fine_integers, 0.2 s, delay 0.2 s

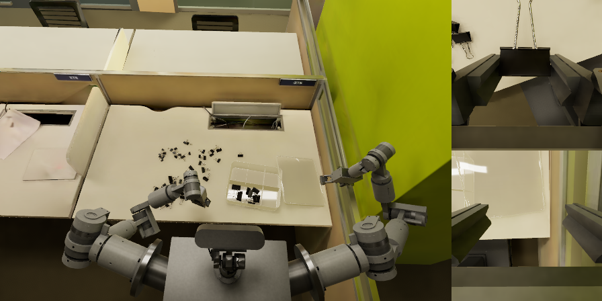R 402 -478 272, 24 3 -97, -4 -100 -4, 74. L 344 152 113, 6 -2 -100, -35 -94 0, 48. Camera -178 8 1437, 54 1 -84, 4 -100 1
40167,-47752,27199,-30798,664,-3713,7420,34432,15152,11342,30774,-5624,1022,4815

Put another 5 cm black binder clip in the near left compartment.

40165,-47750,27198,-30793,644,-3700,7420,37197,3239,11258,30847,-3349,1929,3750
